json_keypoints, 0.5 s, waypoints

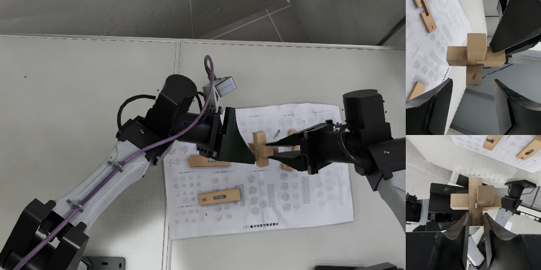R 269 -94 170, 11 71 -70, -93 -18 -33, 19. L 257 -34 155, -6 -93 -36, -24 -34 91, 54. Camera 146 42 1028, 17 1 -99, 4 -100 0
{"right": {"points": [255.6, -178.9, 254.0, 286.7, -90.7, 176.4, 250.6, -97.7, 163.7]}, "left": {"points": [263.8, 77.7, 198.2, 248.4, -46.6, 188.7, 265.8, -21.6, 121.4]}}

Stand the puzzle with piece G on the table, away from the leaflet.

{"right": {"points": [255.7, -178.9, 253.7, 278.0, -92.4, 173.1, 259.4, -96.0, 166.5]}, "left": {"points": [264.9, 75.0, 200.8, 249.6, -49.3, 192.4, 268.1, -25.1, 125.1]}}
